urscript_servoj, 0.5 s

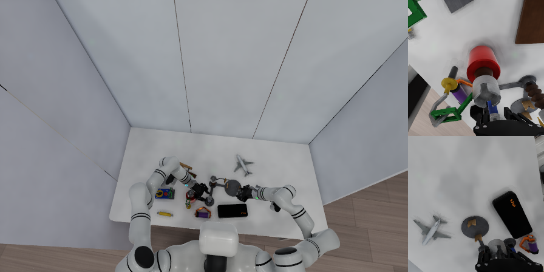R joints 17 88 -104 -107 -117 -77 -28, 315 -153 138, 22 42 -88, -87 49 1, 36. L joints -62 -103 128 31 73 75 105, 310 29 90, -26 -52 -81, 90 -44 -1, 36. Camera 27 21 1349, 46 1 -89, 1 -100 -1
servoj([0.3034, 1.5332, -1.8125, -1.8645, -2.0352, -1.3384, -0.4817]) # right
rq_move(108) # right
servoj([-1.0771, -1.7933, 2.2359, 0.5472, 1.2824, 1.3144, 1.8275]) # left
rq_move(108) # left

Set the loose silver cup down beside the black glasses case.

servoj([0.0660, 1.5816, -1.7960, -1.8628, -2.2045, -1.1830, -0.4025]) # right
rq_move(255) # right
servoj([-1.0880, -1.8587, 2.2423, 0.4771, 1.2902, 1.2798, 1.8619]) # left
rq_move(107) # left
